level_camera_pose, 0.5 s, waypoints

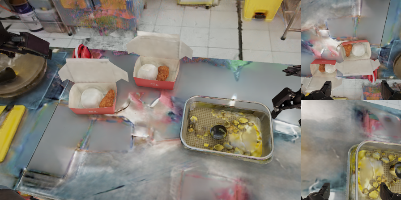R 356 636 318, -31 94 -17, -94 -27 20, 87. L -301 337 361, 9 88 46, -98 1 18, 87. Camera 769, -8 83 55, 100 9 0
R589659329469594483406473520087 L425584340509588546402501518087

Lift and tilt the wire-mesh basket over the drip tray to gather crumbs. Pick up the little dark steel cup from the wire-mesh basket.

R586665329468592478406472520087
